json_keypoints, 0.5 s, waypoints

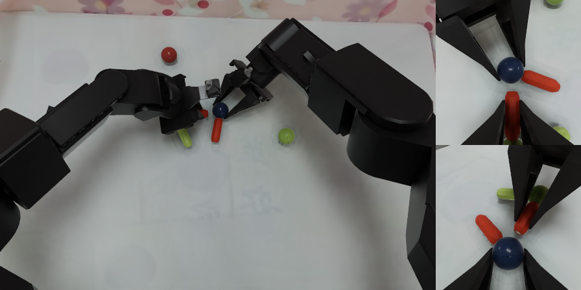R 463 11 19, -48 69 -54, 82 57 0, 33. L 452 65 28, 4 -56 -83, -100 -8 0, 16. Camera 201 100 790, 23 -9 -97, -8 -99 7
{"right": {"points": [520.4, -72.3, 83.8, 440.9, -4.7, 18.8, 484.7, 25.8, 19.0]}, "left": {"points": [447.1, 132.6, 127.3, 434.2, 63.8, 28.2, 470.5, 66.9, 28.0]}}

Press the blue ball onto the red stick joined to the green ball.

{"right": {"points": [518.4, -61.5, 82.4, 442.9, 9.2, 17.9, 478.6, 33.9, 17.8]}, "left": {"points": [447.1, 132.0, 127.7, 441.0, 63.8, 28.6, 463.3, 65.7, 28.4]}}
